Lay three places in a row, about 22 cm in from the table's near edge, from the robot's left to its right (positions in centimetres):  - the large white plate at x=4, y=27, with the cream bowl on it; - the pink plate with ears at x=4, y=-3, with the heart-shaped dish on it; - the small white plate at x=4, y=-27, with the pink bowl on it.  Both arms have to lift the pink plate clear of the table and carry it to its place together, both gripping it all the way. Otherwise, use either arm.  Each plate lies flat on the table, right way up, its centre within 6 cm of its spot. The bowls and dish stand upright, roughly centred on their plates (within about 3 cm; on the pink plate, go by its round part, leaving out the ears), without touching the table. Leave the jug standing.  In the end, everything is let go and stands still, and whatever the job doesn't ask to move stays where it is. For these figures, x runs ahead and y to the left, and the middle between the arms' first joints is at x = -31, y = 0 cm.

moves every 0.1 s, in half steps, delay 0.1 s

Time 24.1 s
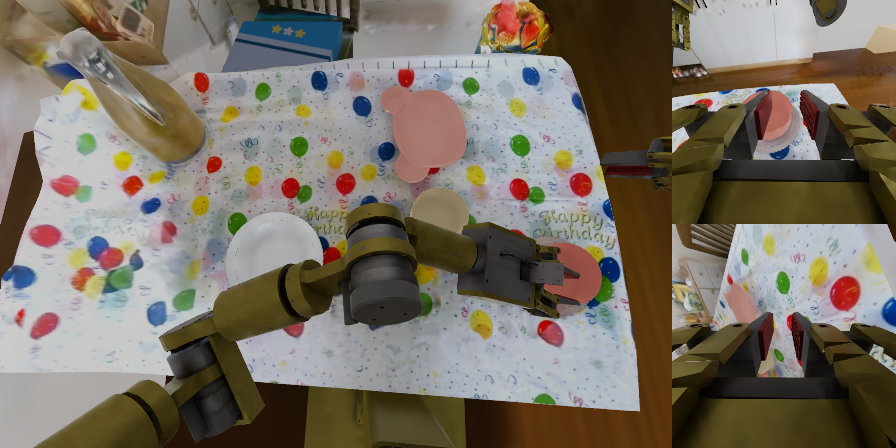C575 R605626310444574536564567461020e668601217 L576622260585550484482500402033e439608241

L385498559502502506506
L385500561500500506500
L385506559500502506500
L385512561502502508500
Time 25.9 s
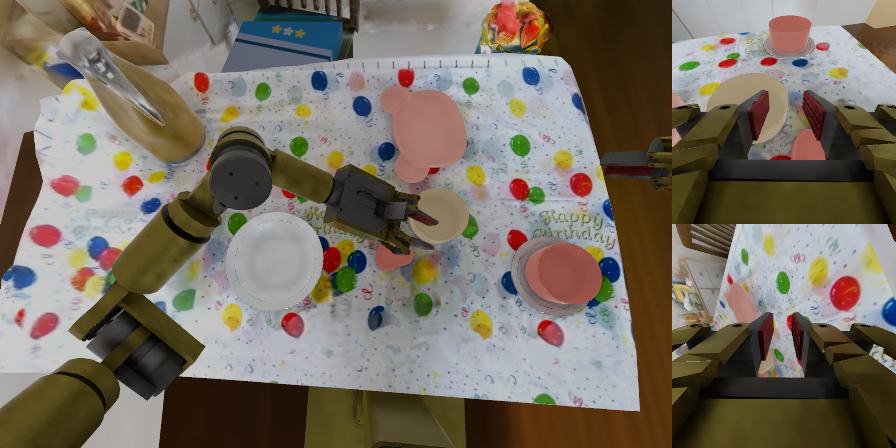C575 R605626310444574536564567461020e668601217 L533639283579559482477500403038e412605246

L524522491
L514512495500500500461
L508506498500500500461
L502502500500500500474
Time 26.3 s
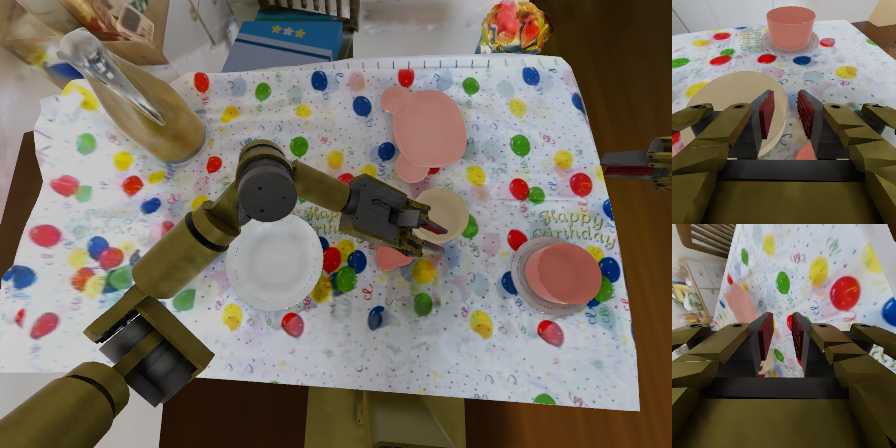C575 R605626310444574536564567461020e668601217 L538643281578559482478500403016e416607245

L500500500500500500494
hold
hold
L500482500
L500462500
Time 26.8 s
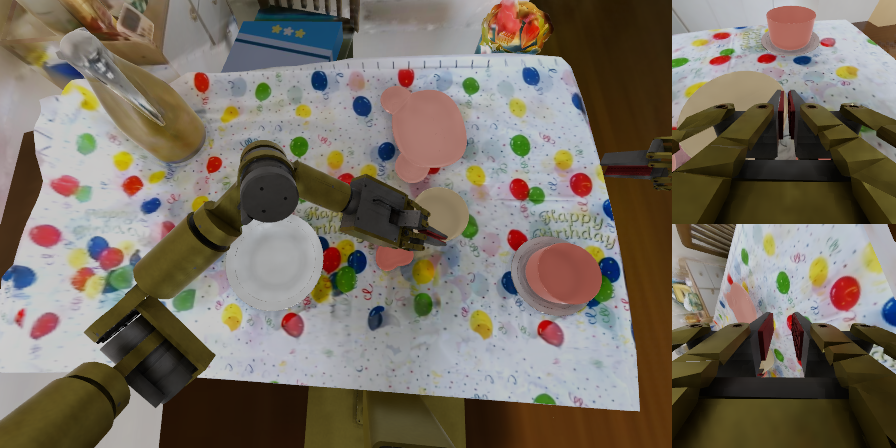C575 R605626310444574536564567461020e668601217 L538643281578559482478500402004e416607245

L500454500
L500454502
L500474502
L500492500
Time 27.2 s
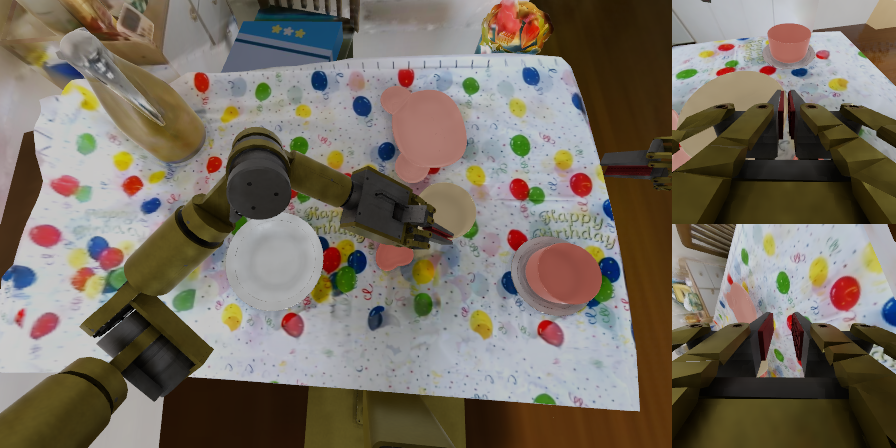C575 R605626310444574536564567461020e668601217 L538635281578559482478500403004e416605247

hold
hold
hold
L484488497500502500496
L467476492
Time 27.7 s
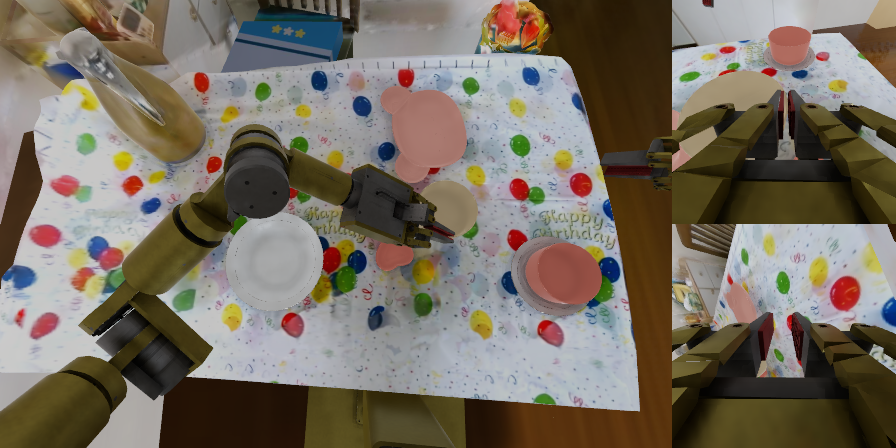C575 R605626310444574536564567461020e668601217 L538634281578559481477500403004e415604248

L435468486500504500496
L409462479500508500496
L393476478500508500496
L382490475500508500496
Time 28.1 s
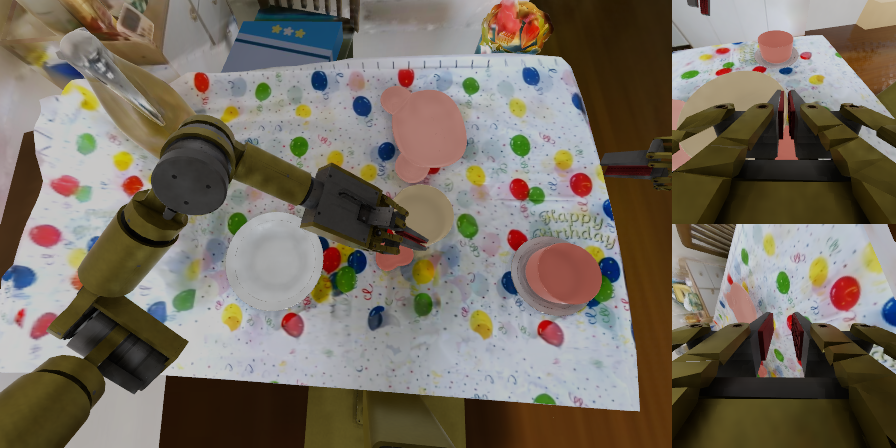C575 R605626310444574536564567461020e668601217 L522627276578559477473499404004e404603246

L378500475500506500496e422508460
L380502475500506500496e427506456
L382502473500506500496
L380502473500506500496
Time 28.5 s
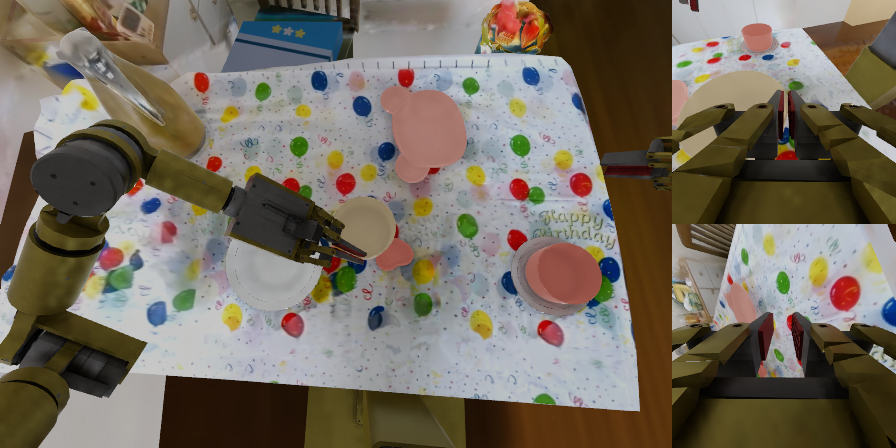C575 R605626310444574536564567461020e668601217 L496626270576559473467500406004e387603239

L380504473500508500496
L380504475500508500496
L384514474500506502496
L386524474500506502496e455494452
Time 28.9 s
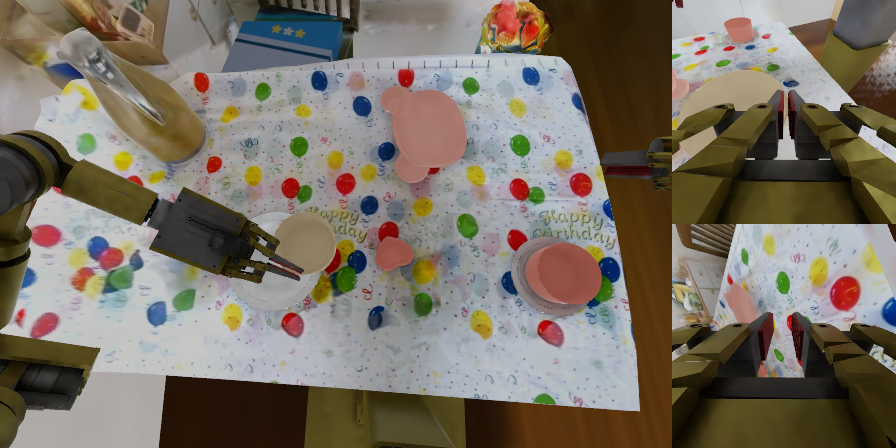C575 R605626310444574536564567461020e668601217 L470626264574559468460501408004e372600230

L419540483e480508461
L453552491498502500496
L478550493
L496544498
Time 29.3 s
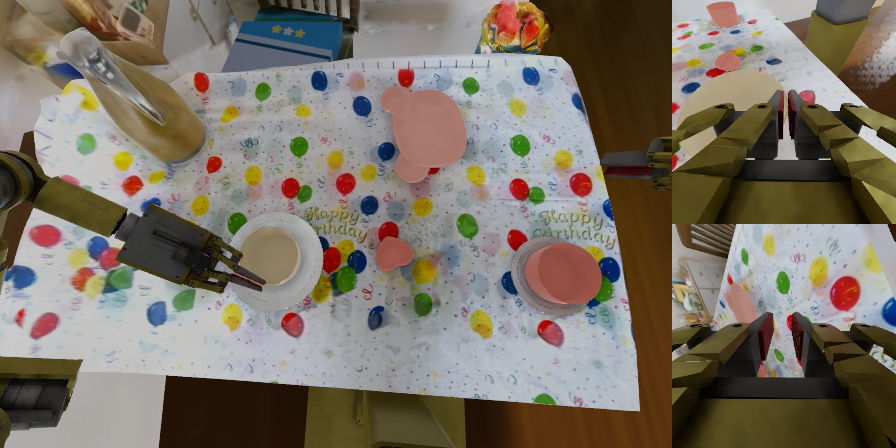C575 R605626310444574536564567461020e668601217 L455635260573559465457501410004e367601222

L500532498
L500524498
L500514500500500500525
L502506500500500500525
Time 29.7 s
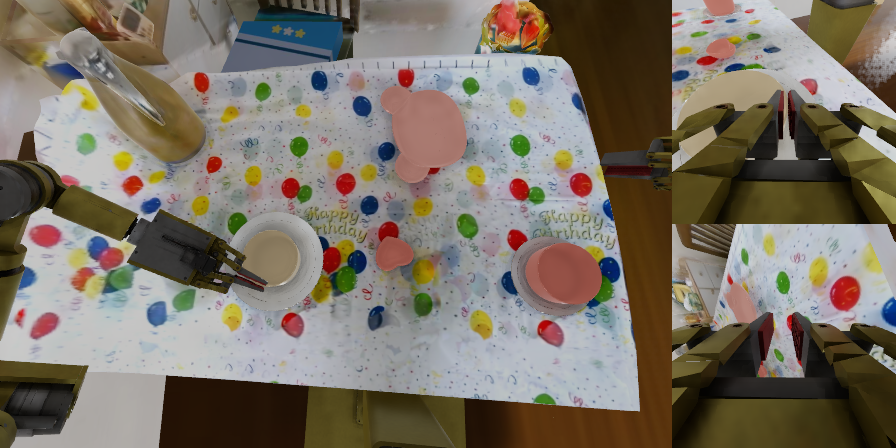C575 R605626310444574536564567461020e668601217 L454641260573559466457500410006e367602221

L502502500500500500520
L500500500500500500505
hold
hold
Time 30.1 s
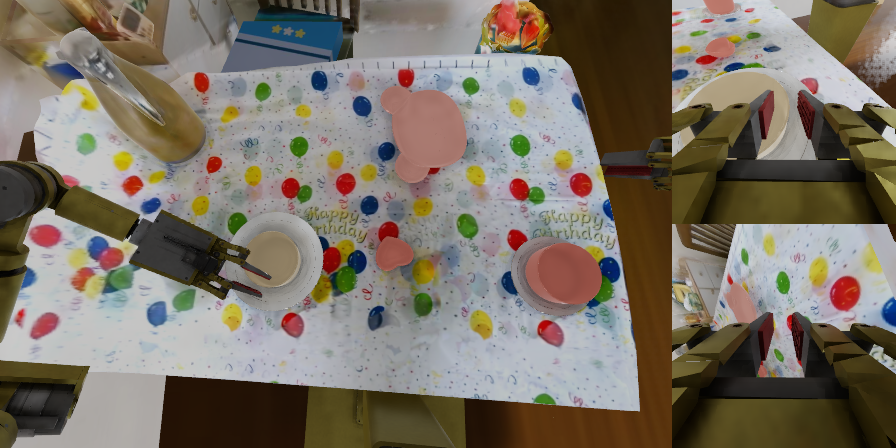C575 R605626310444574536564567461020e668601217 L454642260573559466457500410027e368602221

L500478500
L500456500
L516436505500498500510
L533424510500498500510
L567430518502498500530
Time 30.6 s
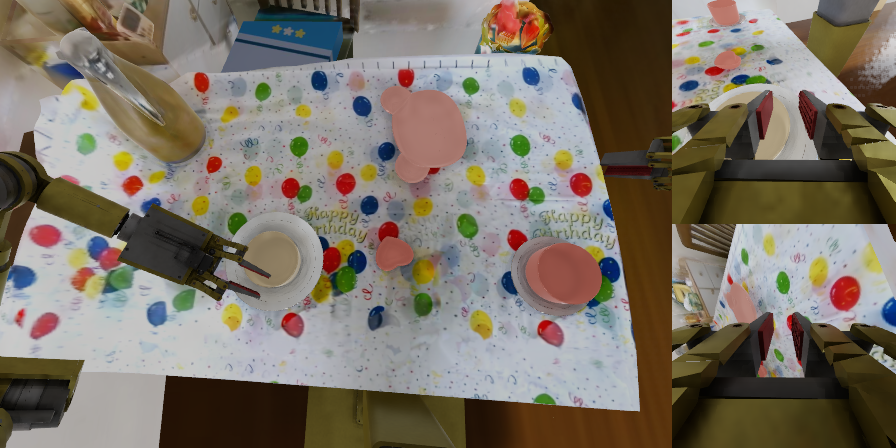C575 R605626310444574536564567461020e668601217 L457632261573559466458499409032e368601224

L598438527502496502525
L614464528502496500537
L622488529502496500525e585520553
L624496529502490504517e588524541
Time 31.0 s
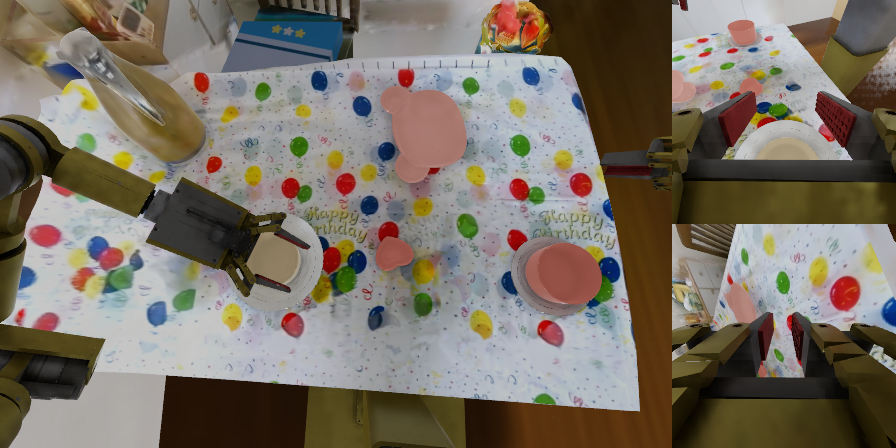C575 R605626310444574536564567461020e668601217 L478622267574560469462499408071e378600235

L626498529504484504506
L612532524502480506500
L597564523502478506500
L575586514502480506500
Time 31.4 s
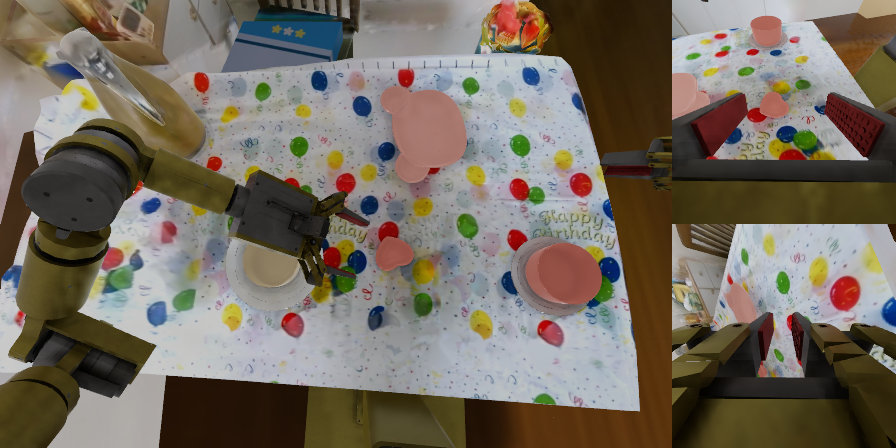C575 R605626310444574536564567461020e668601217 L503627274575564481476500403081e393606240

L554602507500480506500
L536582502500486504500
L524556499500492502500
L512526501
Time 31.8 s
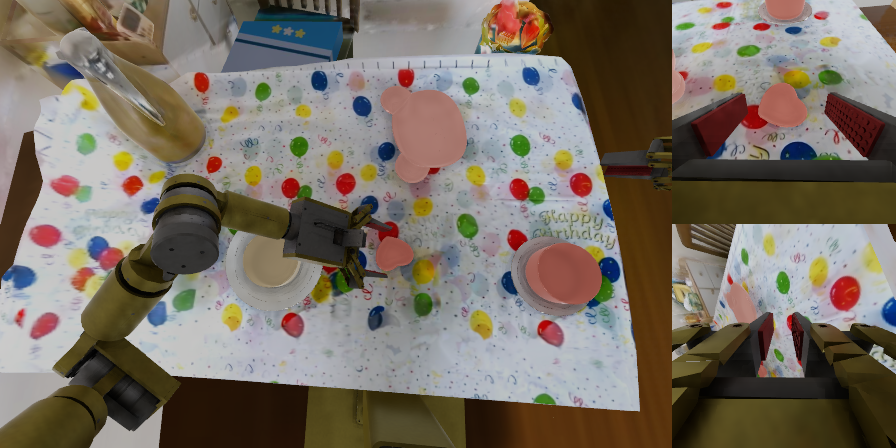C575 R605626310444574536564567461020e668601217 L514645276574567492488500401081e400614233

L502504500
hold
hold
L502512500500498502500
L502526500
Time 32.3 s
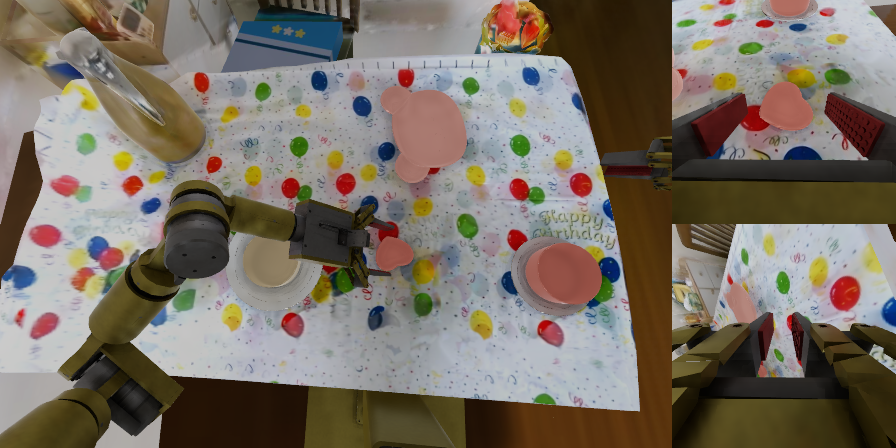C575 R605626310444574536564567461020e668601217 L515647277574567493490501401081e401616231

L502526498
L500522498
L500514498498500500460
L500510500498498500460
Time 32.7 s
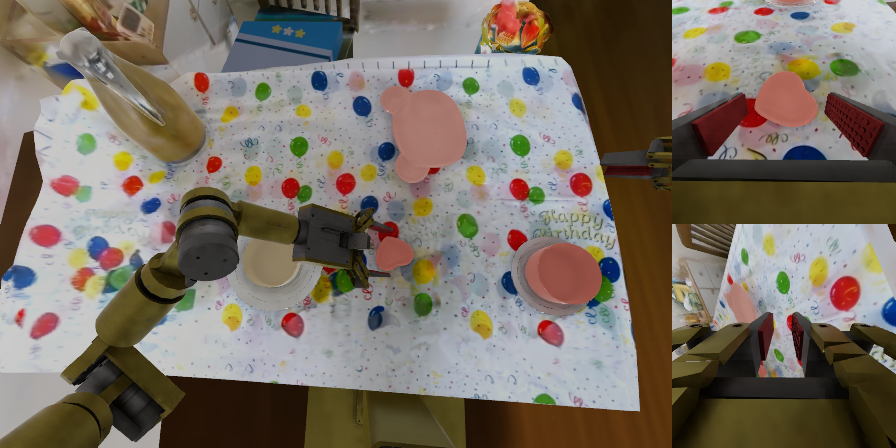C575 R605626310444574536564567461020e668601217 L515652276574567493491500400076e401617229

L500504500500500500460
L500500500500500500460
L500500500500500500460
L500502500500500500460
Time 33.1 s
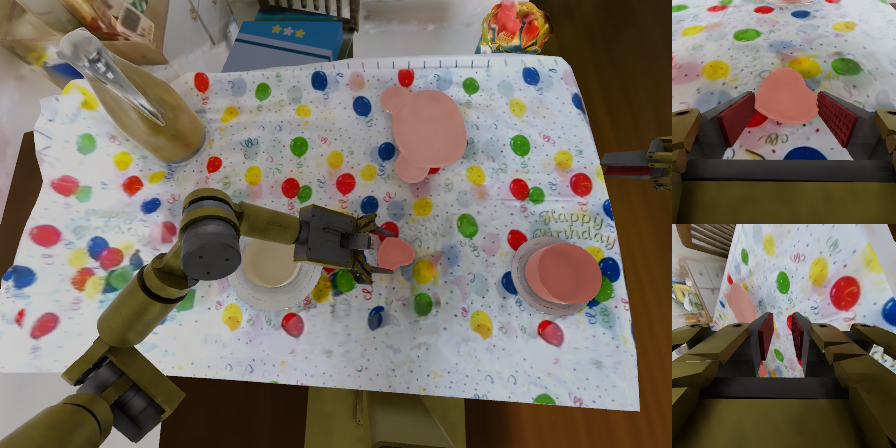C575 R605626310444574536564567461020e668601217 L515652276574567493491500400066e402617229

L500480500
L500460500
L500456502
L500454502
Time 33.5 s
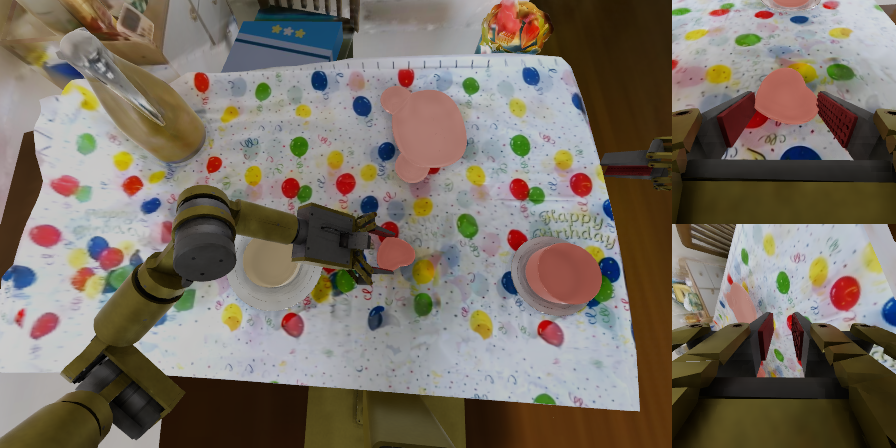C575 R605626310444574536564567461020e668601217 L515648276573567493491499400066e402616231

L500474500
L500494502
L500500500
hold
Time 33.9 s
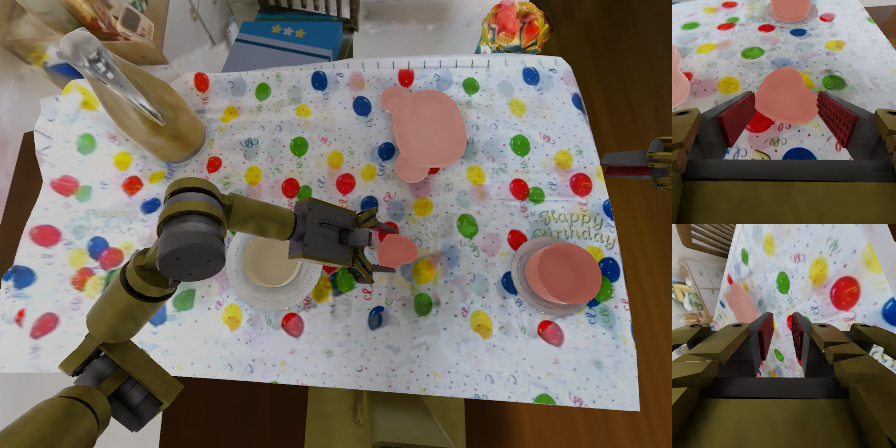C575 R605626310444574536564567461020e668601217 L515643276574567493491500400066e402614233

L507488516
L510478533500498500490
L520468565502494500490
L527464589502494500490
L532474604500494498490
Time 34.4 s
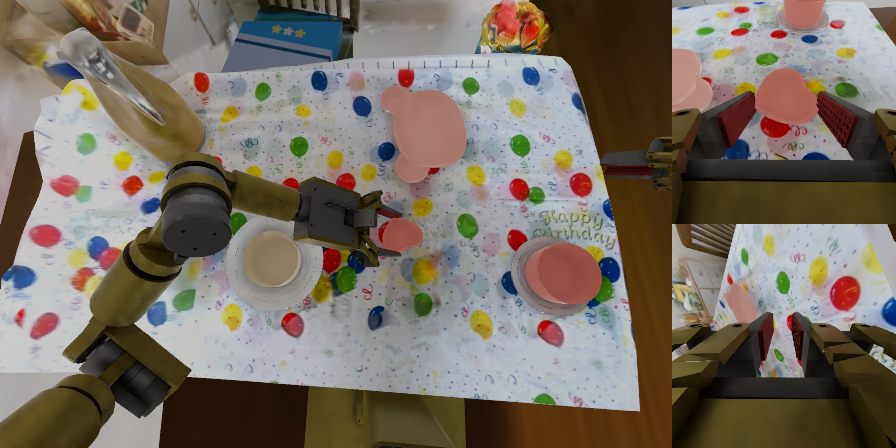C575 R605626310444574536564567461020e668601217 L518639286573568495493500400066e407610240

L534488612500492500490
L535494614500486500490
L537494614500480500490
L535498614500468500490
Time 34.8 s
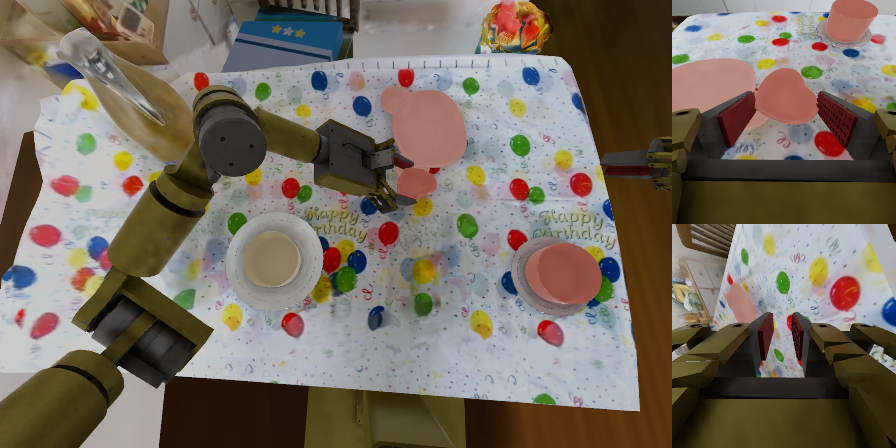C575 R605626310444574536564567461020e668601217 L525637310574567501503499400066e417601251

L537498614502458500490
L534512606502460500490
L534522600500464500490
L524538569500476500490
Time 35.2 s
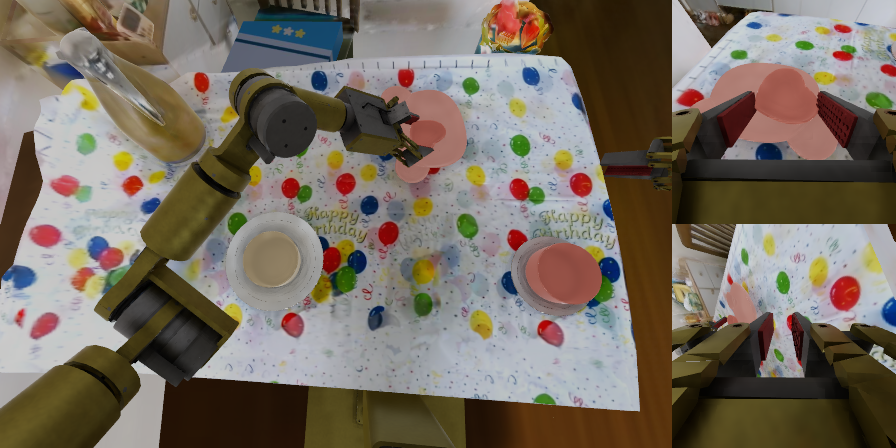C575 R605626310444574536564567461020e668601217 L532639336570567524533500406066e427597254

L514550539500486500490
L505550518500492500490e498496504
L502542502e486498505
L496534500
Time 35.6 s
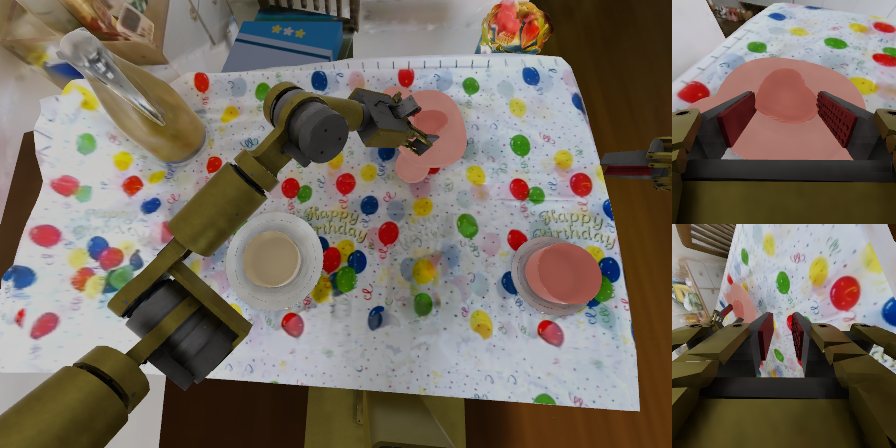C575 R605626310444574536564567461020e668601217 L536647344568566532542500409066e432595254

L498524500
L500514498500500500514
L500506498498500500514e490490509
L500502500500500500513e491488511
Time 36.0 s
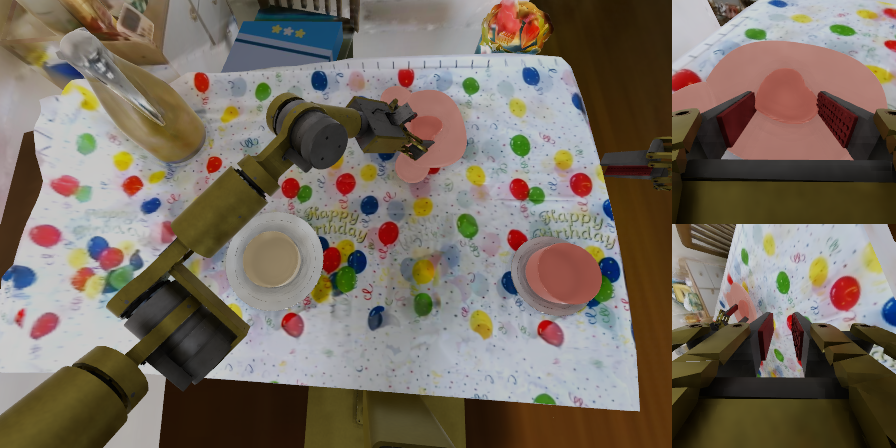C575 R605626310444574536564567461020e668601217 L536652344568567531542500409069e431595254

L498500502502500502507
hold
hold
hold
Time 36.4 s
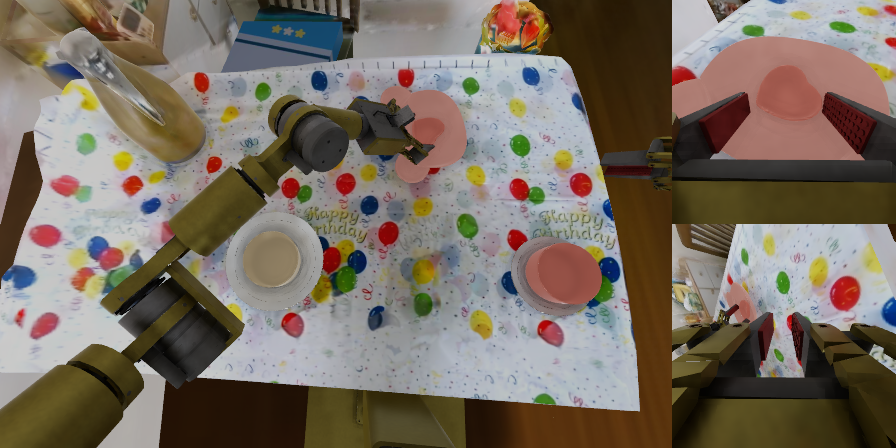C575 R605626310444574536564567461020e667600219 L535653344567567531542500409077e430594255

R482500509497492490500 L500478500
R465502518497486480500 L500454500
R436496536498474466505 L492444502490490499491
R415498547495464454505 L486444503480480497491
R407492553497464454505 L476454501468466494472e491474517
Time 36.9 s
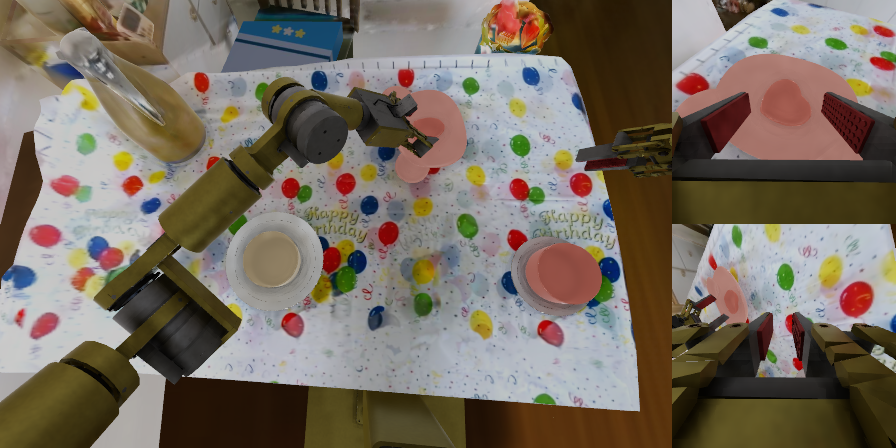C575 R595627315456586525581550470022e660591233 L534644343566569531547494412072e429592257

R405492551497466454500 L466468502456454493479e491472519
R397498554498478472500 L458484502454454493468
R387502560499490488500 L454492503454454493483
R405538549498494492500 L454498501454454493489
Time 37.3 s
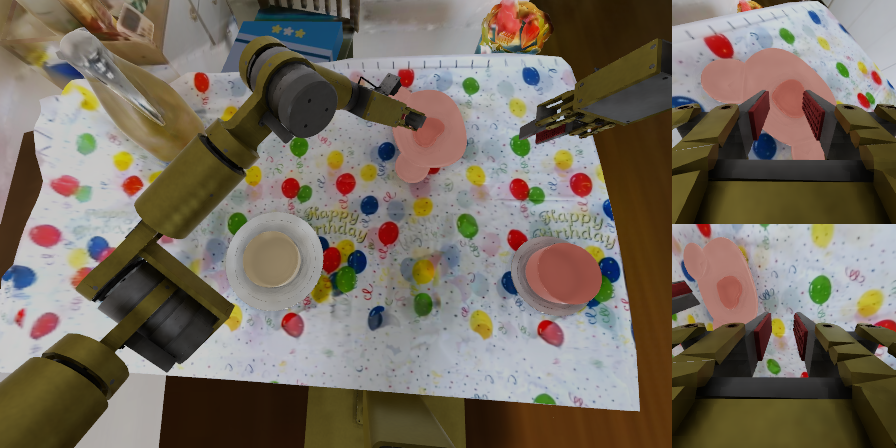C575 R574628327476596516596527487025e635572254 L526638344560575528572465441030e428587260

R418564539500494492500 L454500501454454493500
R447560523500496494500 L460512500456454493500
R465542512500496496500 L468520502456456493500e499474512
R482520507 L478520499468468496500e497472514
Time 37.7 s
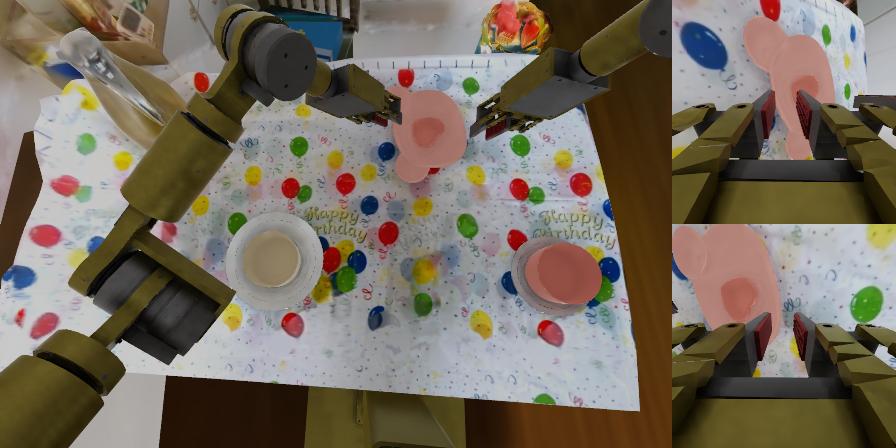C575 R559639335480597514597522491025e616565258 L516640343556581520583446487024e429584261

R494504500 L482514503480478497500
L492508500490490499500
Re502490502
Re502490502
